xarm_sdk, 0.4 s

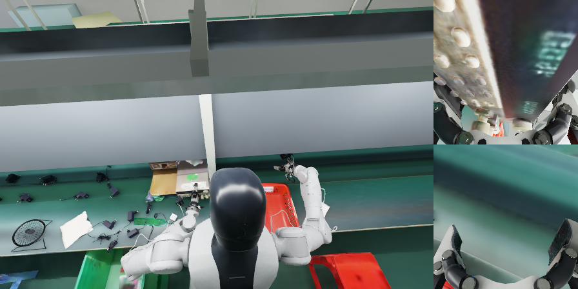R 555 -443 158, 74 31 -60, 38 -93 -2, 120. L 412 177 141, 98 -14 -15, 14 -2 99, 118. Camera -90 42 1258, 62 -2 -79, -6 -100 -3
right.set_servo_cartesian([554.6, -443.4, 157.6, -178.3, -53.2, 20.8])
right.set_gripper_position(850)
left.set_servo_cartesian([411.7, 176.9, 141.0, 98.4, 0.2, 82.1])
left.set_gripper_position(834)

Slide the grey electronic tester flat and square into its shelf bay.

left.set_servo_cartesian([433.1, 184.1, 157.5, 95.9, 0.1, 83.0])
left.set_gripper_position(811)
